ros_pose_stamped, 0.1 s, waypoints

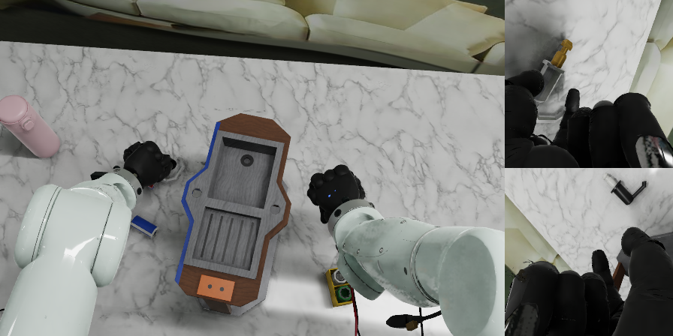R 459 -160 171, -5 9 -99, -98 -22 3, 33, tips 11 -127 190, 10 -167 187, -10 -138 116, 10 -132 107, 20 -121 92. L 544 234 41, 12 22 -97, 87 -49 0, 40, tips -9 130 194, -5 180 199, -10 135 108, 3 134 100, 19 124 93. Camera 168 -31 1122, 34 3 -94, 8 -100 0
right_pose: {position: {x: 0.4589, y: -0.1600, z: 0.1713}, orientation: {x: -0.778, y: 0.626, z: 0.048, w: 0.020}}
right_gripper: {position: 0.0330}
right_thumb: {thumb_x: 0.0114, thumb_y: -0.1273, thumb_z: 0.1896}
right_index: {index_x: 0.0102, index_y: -0.1670, index_z: 0.1867}
right_middle: {middle_x: -0.0103, middle_y: -0.1380, middle_z: 0.1159}
right_ring: {ring_x: 0.0105, ring_y: -0.1325, ring_z: 0.1072}
right_little: {little_x: 0.0201, little_y: -0.1212, little_z: 0.0922}
left_pose: {position: {x: 0.5441, y: 0.2343, z: 0.0412}, orientation: {x: -0.856, y: -0.502, z: -0.108, w: 0.064}}
left_gripper: {position: 0.0404}
left_thumb: {thumb_x: -0.0093, thumb_y: 0.1299, thumb_z: 0.1938}
left_index: {index_x: -0.0050, index_y: 0.1800, index_z: 0.1987}
left_middle: {middle_x: -0.0097, middle_y: 0.1347, middle_z: 0.1082}
left_ring: {ring_x: 0.0030, ring_y: 0.1340, ring_z: 0.1004}
left_little: {little_x: 0.0194, little_y: 0.1238, little_z: 0.0925}

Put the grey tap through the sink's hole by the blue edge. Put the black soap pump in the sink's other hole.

right_pose: {position: {x: 0.4662, y: -0.1733, z: 0.1212}, orientation: {x: -0.787, y: 0.617, z: 0.010, w: -0.005}}
right_gripper: {position: 0.0353}
right_thumb: {thumb_x: 0.0119, thumb_y: -0.1278, thumb_z: 0.1893}
right_index: {index_x: 0.0104, index_y: -0.1664, index_z: 0.1864}
right_ring: {ring_x: 0.0104, ring_y: -0.1325, ring_z: 0.1071}
left_pose: {position: {x: 0.5435, y: 0.2338, z: 0.0414}, orientation: {x: -0.854, y: -0.504, z: -0.109, w: 0.061}}
left_gripper: {position: 0.0425}
left_thumb: {thumb_x: -0.0084, thumb_y: 0.1301, thumb_z: 0.1938}
left_index: {index_x: -0.0042, index_y: 0.1790, index_z: 0.1984}
